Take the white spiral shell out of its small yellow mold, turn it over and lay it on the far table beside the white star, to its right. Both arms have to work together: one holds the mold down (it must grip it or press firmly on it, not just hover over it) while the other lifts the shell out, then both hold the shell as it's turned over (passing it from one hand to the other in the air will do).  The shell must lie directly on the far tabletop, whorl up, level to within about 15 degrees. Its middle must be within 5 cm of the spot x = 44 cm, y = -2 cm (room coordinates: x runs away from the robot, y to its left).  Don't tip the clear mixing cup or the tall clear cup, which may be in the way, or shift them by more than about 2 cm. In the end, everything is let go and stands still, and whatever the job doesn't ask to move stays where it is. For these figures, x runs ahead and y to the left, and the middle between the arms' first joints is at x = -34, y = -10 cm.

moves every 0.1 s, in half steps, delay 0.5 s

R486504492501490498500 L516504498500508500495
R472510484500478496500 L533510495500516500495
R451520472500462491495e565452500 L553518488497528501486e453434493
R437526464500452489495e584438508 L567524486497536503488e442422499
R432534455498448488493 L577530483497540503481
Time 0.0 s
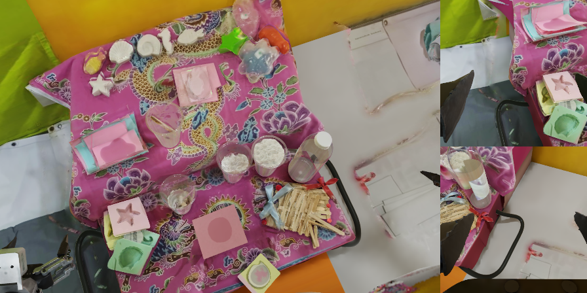C566 R607704334444559558570497571092e622682206 L418705292493559581600502508093e437659141

R429532454498446488495 L582532481496542500486
R428530456499444487493e577442553 L582530481496542500480
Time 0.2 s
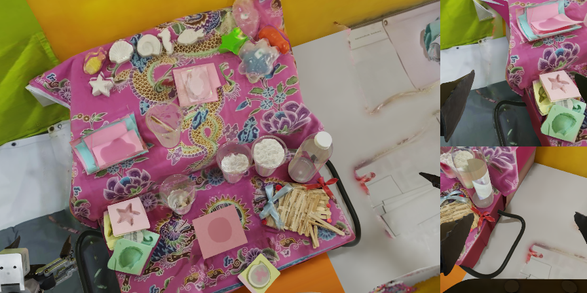C566 R605704333442560555567496574092e624681206 L420706292496558581600501504091e436657141

R424528458501442487495e584430567 L580530482497542503486
R427534451499442487493 L581530483497542501481
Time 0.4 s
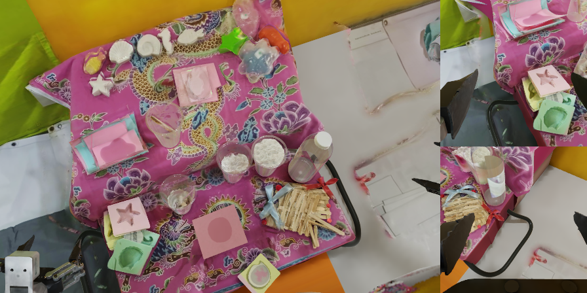C566 R599705330436561547554493584090e630677207 L427707291505559581600502492083e432651140

R429532454499444487495 L581528485497542501487
R427530457499444487493e555436613 L579528484497542503481
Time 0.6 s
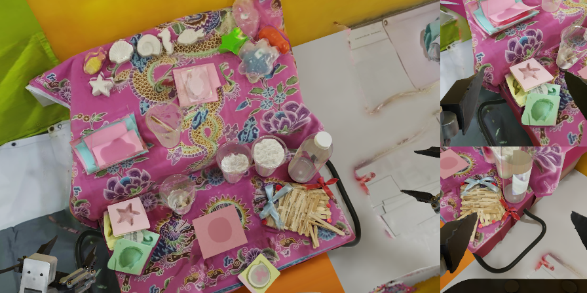C566 R591708326431564534537491593086e637672210 L436710289517560579597503477073e426645141

R427528457499442487495e554420632 L579526484497542503486
R428532449500438485493 L581526485497542501480
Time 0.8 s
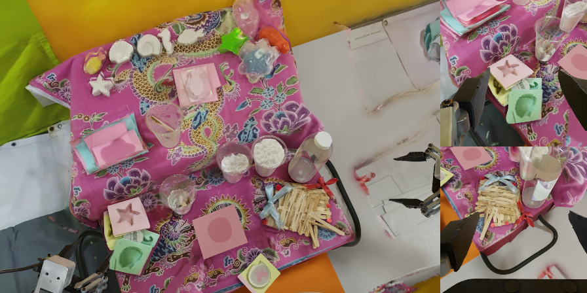C566 R583711322428567520517489598082e644667216 L445713287529561574592503462062e422642144

R423532451502438486495 L581528485499542502486
R419536452502434486494e465506646 L583528486499544502481
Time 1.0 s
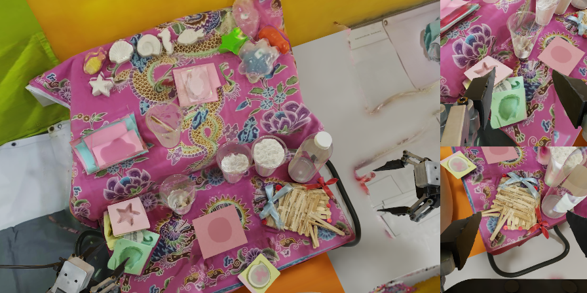C566 R575714316429570505495489599079e651662225 L453715285540561568585503448051e416639149

R415538450503432488500e430554631 L586528487497544501487
R420542454505434489493 L581534494498542499484
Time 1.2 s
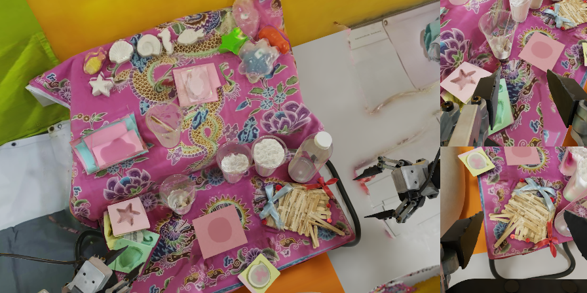C566 R567717312433574491475489596075e656656237 L462718283550562560576503435041e411637155

R414540456505438493495 L579540495498540499490
R426542464505446498495e425512603 L571548498500536500488
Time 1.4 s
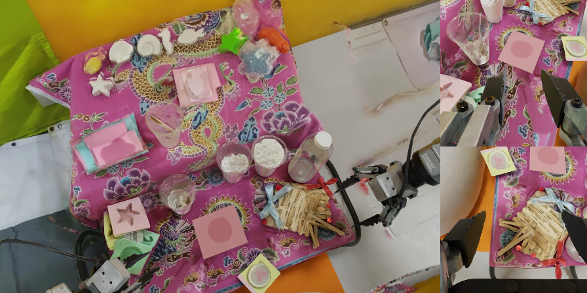C566 R559720307441577477454490588071e657651251 L471721281558563551564503424030e408640161

R441548466505450498500e429504589 L565550500500534500494
R448558469509454500500 L556562502500532500500
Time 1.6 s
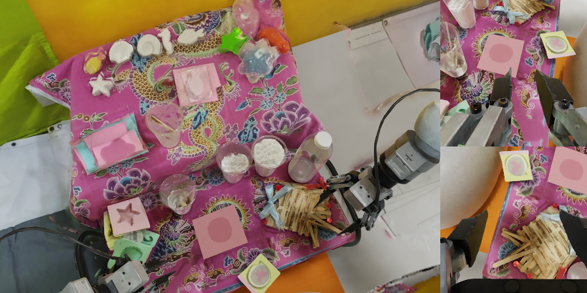C566 R552724301452580465434493575068e653654264 L480724279565564540550502414020e409648166

R446562468509456504500 L550568506500530500500
R452560466507460505500 L541566505497524501500
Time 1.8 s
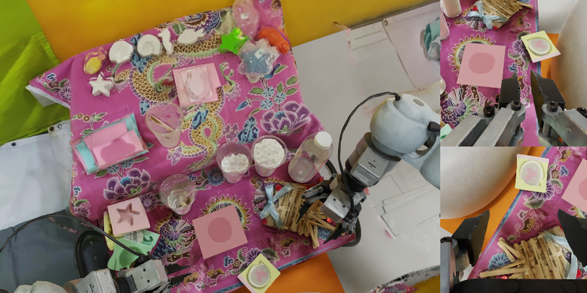C566 R543729296464582456418494557064e644661275 L488728277571564529536502407009e411657172

R456558470507462505500e439510539 L534558506497520501500
R469544480505472504500e456492540 L523544503500514500500
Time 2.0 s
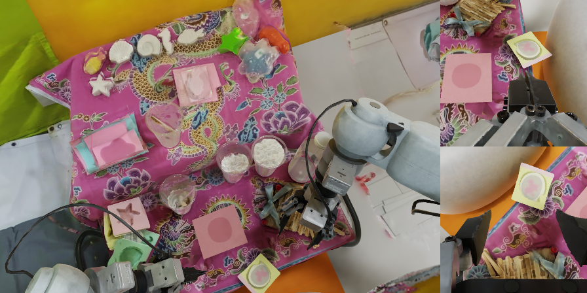C566 R536733292473583452408493540062e636663285 L496733277574564519523502403000e414665179

R485532489504482500500 L516530503500510500500
R493516495503492499500 L506516501e498500519
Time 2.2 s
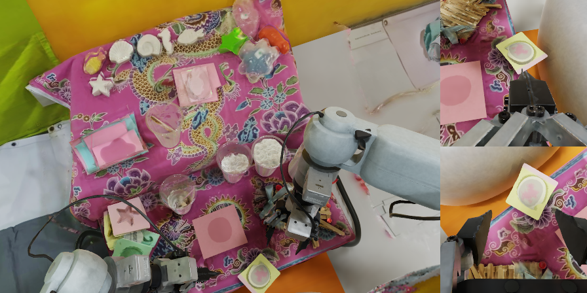C566 R531739289481585452403491523061e628666290 L502739277576564510511502401000e417672186

R497504497e496494509 L501504503e493496510
Re500490509 L496502500
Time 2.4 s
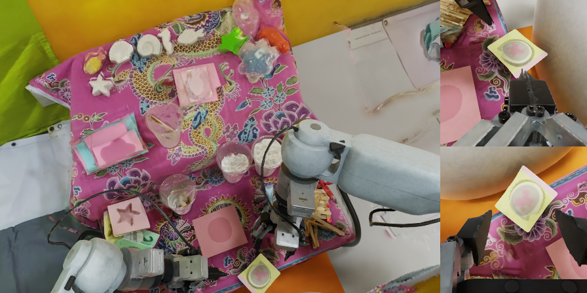C566 R525745285486586451401488509061e621669293 L506745277576565503503502400000e420677192

hold
hold
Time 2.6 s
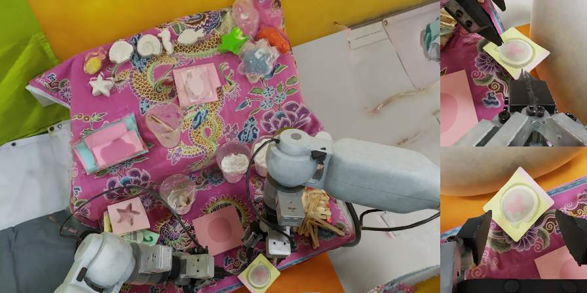C566 R523749283489587452401487500061e617669296 L508749278576565500498502400000e422679196

hold
R501506498 L504512500
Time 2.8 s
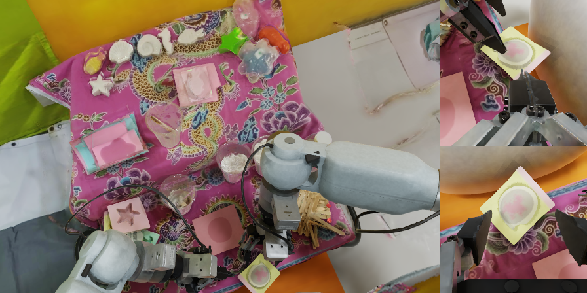C566 R522750282490587452401487497061e616669297 L509750278576565498496502400000e423679198

R500510496 L511522500
R501518492e498480519 L520532500
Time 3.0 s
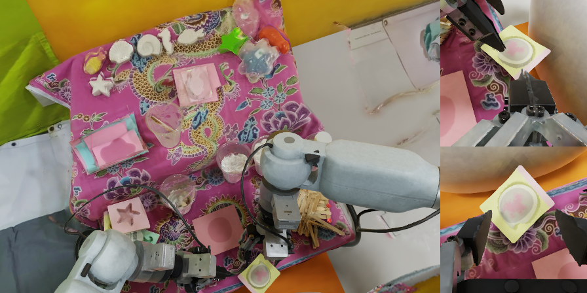C566 R522750283490587452401487497061e616668298 L509750278576565498496502400000e422679198

R498522488e498474525 L522538501
R505524493 L516536498
R504524491 L509530500
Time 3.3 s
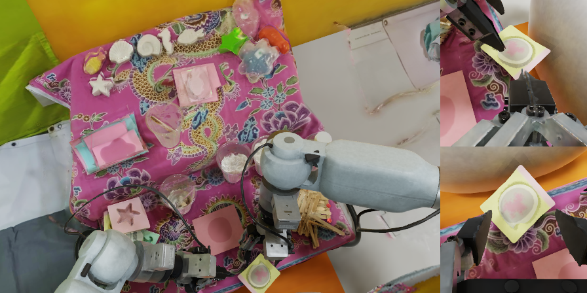C566 R522750283490587452401487497061e616668298 L509751278576565498496502400000e422679198

R500522489 L503522499
R500518489e495484515 L503516499
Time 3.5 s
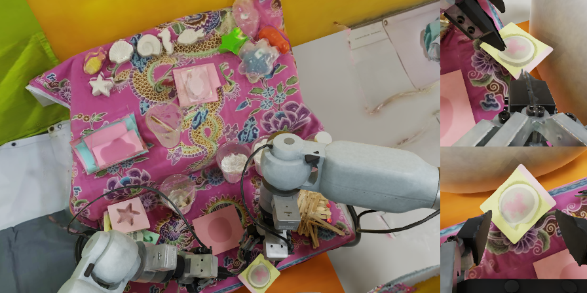C566 R522752282490587452401487498061e616668298 L510753278576565498496502400000e424680198

R501512494e495478522 L499514497
R504508500 L499512497
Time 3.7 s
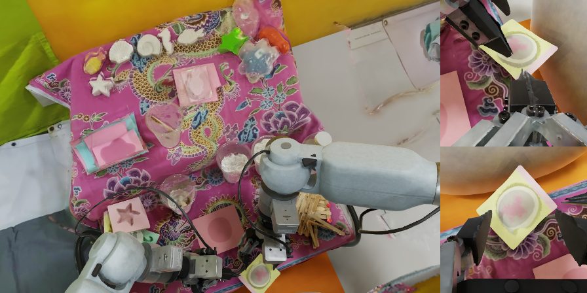C566 R522754281490587452401487497061e615666300 L512757278576565498496502400000e425682199

R503506499 L499508497
L502504496
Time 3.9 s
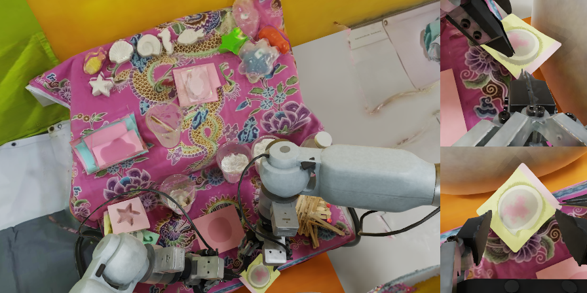C566 R522756281490587452401487498061e615666300 L513760278576565498496502400000e426683200

hold
hold
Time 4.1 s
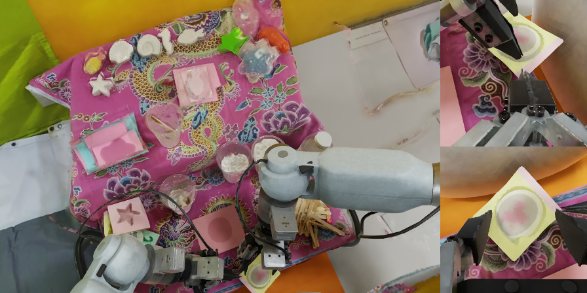C566 R521758279490587452401487497061e615665301 L512761278576565498496502400000e427683200

hold
L501494498
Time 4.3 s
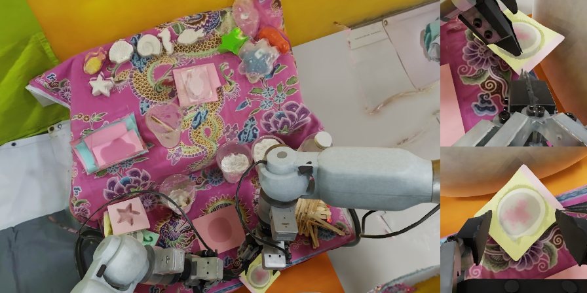C566 R522758279490587452401487497061e614664302 L512762278576565498496502400000e427683200

L500488500
L505488498
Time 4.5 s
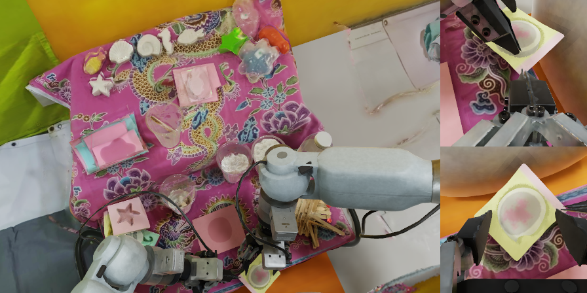C566 R522759279490587452401487497061e614664302 L512762278576565498496502400000e427683200

L511492496
L511500496
L508506497
L503512497
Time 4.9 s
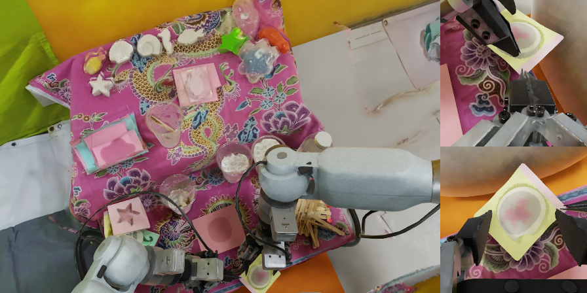C566 R522759279490587452401487497061e614664302 L512762278576565498496502400000e427683200

L497516497
L494512498
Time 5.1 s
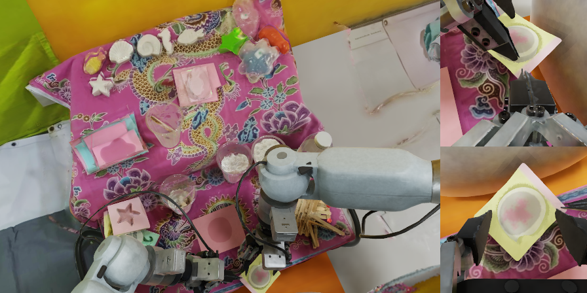C566 R522759279490587452401487497061e614664302 L513761277576565498496502400000e427683199

L494512498
L495512496
